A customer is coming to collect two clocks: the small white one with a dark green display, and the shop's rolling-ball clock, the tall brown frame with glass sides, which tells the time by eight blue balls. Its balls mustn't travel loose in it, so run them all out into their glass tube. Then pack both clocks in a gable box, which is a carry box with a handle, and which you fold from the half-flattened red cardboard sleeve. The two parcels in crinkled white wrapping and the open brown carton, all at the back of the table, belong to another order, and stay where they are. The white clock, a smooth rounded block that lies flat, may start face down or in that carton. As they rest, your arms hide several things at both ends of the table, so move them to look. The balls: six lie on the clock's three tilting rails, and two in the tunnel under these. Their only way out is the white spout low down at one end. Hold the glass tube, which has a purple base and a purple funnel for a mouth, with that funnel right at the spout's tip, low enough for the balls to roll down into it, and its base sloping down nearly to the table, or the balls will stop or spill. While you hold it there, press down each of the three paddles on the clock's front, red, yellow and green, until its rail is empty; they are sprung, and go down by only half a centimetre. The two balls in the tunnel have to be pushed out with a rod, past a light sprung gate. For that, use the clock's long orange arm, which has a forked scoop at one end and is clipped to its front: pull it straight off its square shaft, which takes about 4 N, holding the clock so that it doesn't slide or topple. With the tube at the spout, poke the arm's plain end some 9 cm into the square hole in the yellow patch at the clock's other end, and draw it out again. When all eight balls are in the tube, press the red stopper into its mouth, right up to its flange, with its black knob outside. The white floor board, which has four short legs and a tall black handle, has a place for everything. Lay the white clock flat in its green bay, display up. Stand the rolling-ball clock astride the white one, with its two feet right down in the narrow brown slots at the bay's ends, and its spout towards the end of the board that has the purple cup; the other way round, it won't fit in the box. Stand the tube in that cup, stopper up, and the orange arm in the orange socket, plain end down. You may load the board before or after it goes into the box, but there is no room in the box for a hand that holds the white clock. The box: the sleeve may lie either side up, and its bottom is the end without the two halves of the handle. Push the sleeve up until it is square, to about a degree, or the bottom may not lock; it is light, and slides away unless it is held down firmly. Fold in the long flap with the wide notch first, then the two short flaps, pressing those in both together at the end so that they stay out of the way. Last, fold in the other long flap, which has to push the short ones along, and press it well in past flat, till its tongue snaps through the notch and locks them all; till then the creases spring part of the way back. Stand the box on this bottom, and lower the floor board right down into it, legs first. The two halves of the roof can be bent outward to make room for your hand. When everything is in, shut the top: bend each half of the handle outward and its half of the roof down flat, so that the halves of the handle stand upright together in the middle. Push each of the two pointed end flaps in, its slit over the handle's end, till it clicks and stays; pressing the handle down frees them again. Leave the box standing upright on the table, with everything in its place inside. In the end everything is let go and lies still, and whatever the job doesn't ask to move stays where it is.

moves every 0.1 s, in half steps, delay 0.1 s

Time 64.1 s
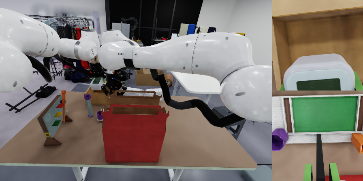C529 R475595386501600501600499500025e567530309 L439596446500597524600500500074e415522312

hold
hold
hold
R504456501498502500514
R508414500498506502514
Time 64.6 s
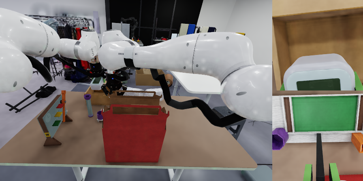C529 R475594386500600501600500500026e568529309 L439596446500597524600500500074e415522312

R540398506493520506512
R565422509488534511500
R586448519483540516500 L532496487500522500490
R588446518483542518500 L562494475498544502490
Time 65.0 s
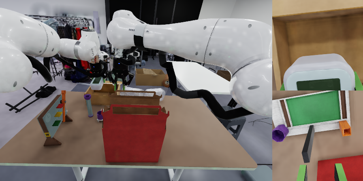C529 R485577388494600496598505482040e572525307 L440596446500597524600501497074e415522312

R577440508485544515500 L580492465498552502490
R572442503485544515500 L570492465496552503490
R566448501483544516500 L566494466496552501490
R565450499483544518500 L568496463496552501490
